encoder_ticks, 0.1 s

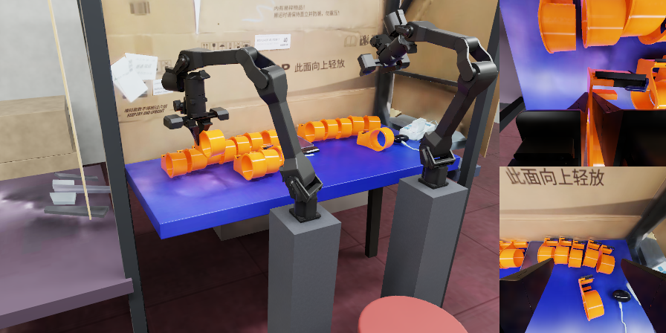R joints -1 69 74 -46 0 -1, 346 -239 277, 76 -2 -65, -2 -100 2, 86. L joints 32 111 103 -84 -1 26, 302 423 137, -3 0 -100, 11 -99 0, 2. Camera -813 751 573, 83 -37 -41, -41 -91 -1
2034,2831,2889,1529,2049,2037,86,2415,3314,3220,1098,2038,2341,2

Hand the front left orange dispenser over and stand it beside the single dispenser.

2034,2831,2889,1529,2049,2037,86,2416,3316,3240,1079,2045,2344,0
